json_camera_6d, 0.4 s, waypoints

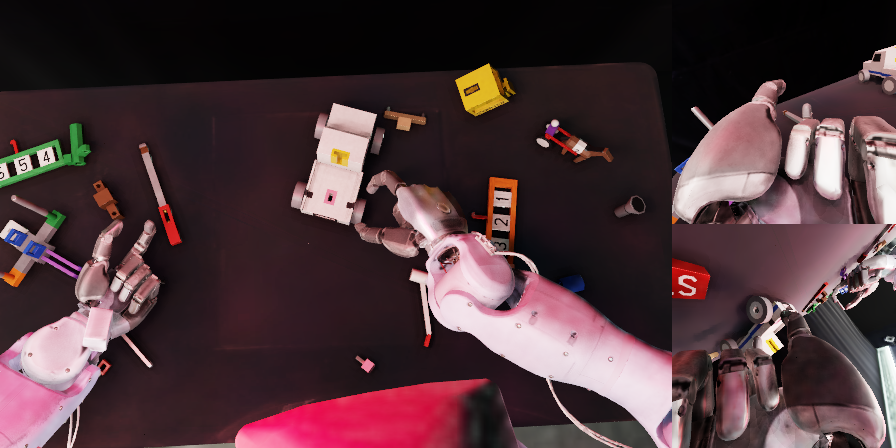R 54 -21 909, -61 -2 79, -31 92 -22, 51, tips -57 -59 201, -53 -120 202, -28 -75 101, -8 -76 93, 11 -84 84. L -297 6 864, 39 -90 -21, 51 2 86, 43, tips -51 69 197, -50 124 197, -28 79 96, -7 80 91, 12 87 82. Camera 946, 0 -20 -98
{"right": {"position": [0.054, -0.021, 0.909], "rotation": [0.724, 0.384, 0.573, -0.313, 0.923, -0.223], "gripper": 0.051, "thumb": [-0.057, -0.059, 0.201], "index": [-0.053, -0.120, 0.202], "middle": [-0.028, -0.075, 0.101], "ring": [-0.008, -0.076, 0.093], "little": [0.011, -0.084, 0.084]}, "left": {"position": [-0.297, 0.006, 0.864], "rotation": [0.769, 0.438, -0.465, 0.510, 0.018, 0.860], "gripper": 0.043, "thumb": [-0.051, 0.069, 0.197], "index": [-0.050, 0.124, 0.197], "middle": [-0.028, 0.079, 0.096], "ring": [-0.007, 0.080, 0.091], "little": [0.012, 0.087, 0.082]}}

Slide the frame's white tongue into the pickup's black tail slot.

{"right": {"position": [0.054, -0.022, 0.909], "rotation": [0.724, 0.385, 0.573, -0.314, 0.923, -0.224], "gripper": 0.053, "thumb": [-0.057, -0.059, 0.201], "index": [-0.053, -0.119, 0.202], "middle": [-0.028, -0.075, 0.101], "ring": [-0.008, -0.076, 0.093], "little": [0.011, -0.084, 0.084]}, "left": {"position": [-0.329, 0.016, 0.862], "rotation": [0.690, 0.154, -0.707, 0.723, -0.117, 0.681], "gripper": 0.042, "thumb": [-0.051, 0.069, 0.197], "index": [-0.050, 0.124, 0.197], "middle": [-0.028, 0.079, 0.096], "ring": [-0.007, 0.080, 0.091], "little": [0.012, 0.087, 0.082]}}
